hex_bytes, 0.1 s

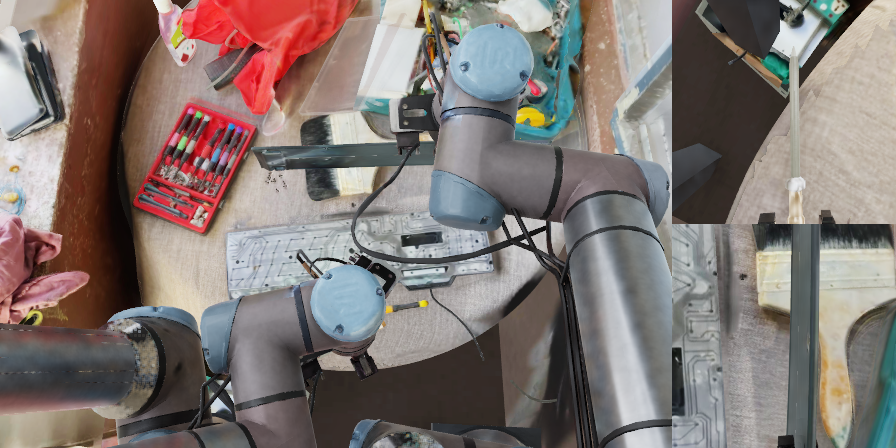R 137 807 380, -1 99 17, -4 -17 98, 7. L -3 910 115, 0 100 1, -43 -1 90, 26. Camera 976, -2 95 31, 100 2 0

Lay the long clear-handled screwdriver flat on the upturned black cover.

800800800800800800FED80180D84A800800800B35
